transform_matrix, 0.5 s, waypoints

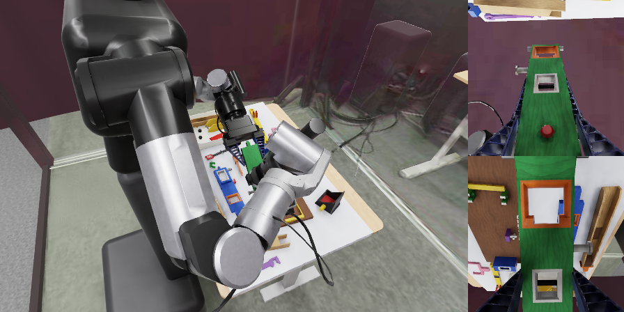R 247 -166 185, 1 41 -91, -100 -1 -1, 52. L 247 -113 220, 0 -92 -40, 100 0 1, 63. Camera -19 -605 821, 26 64 -72, 92 -38 0
right matrix: 0.009 -1.000 0.008 0.247 -0.911 -0.005 0.412 -0.166 -0.412 -0.011 -0.911 0.185; gripper: 0.052
left matrix: 0.008 1.000 0.004 0.247 0.403 0.000 -0.915 -0.113 -0.915 0.009 -0.403 0.220; gripper: 0.063

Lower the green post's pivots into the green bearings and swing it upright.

right matrix: 0.009 -1.000 0.008 0.247 -0.911 -0.005 0.413 -0.166 -0.413 -0.011 -0.911 0.185; gripper: 0.011
left matrix: 0.011 1.000 -0.005 0.247 0.407 -0.009 -0.913 -0.111 -0.913 0.008 -0.407 0.218; gripper: 0.023
